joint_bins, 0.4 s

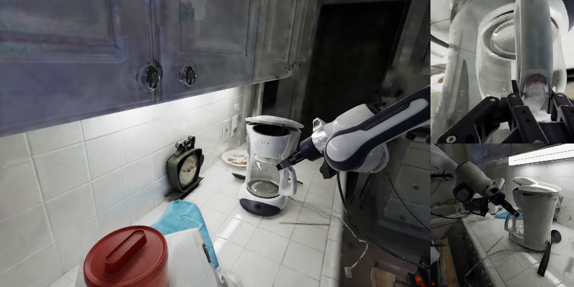R joints 11 -15 -40 -154 10 186 -22, 494 -272 179, 66 -23 -72, 34 94 1, 29. Camera 380 523 550, 41 -84 -36, -89 -46 4

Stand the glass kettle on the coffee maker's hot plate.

125 128 131 127 128 130 129 1
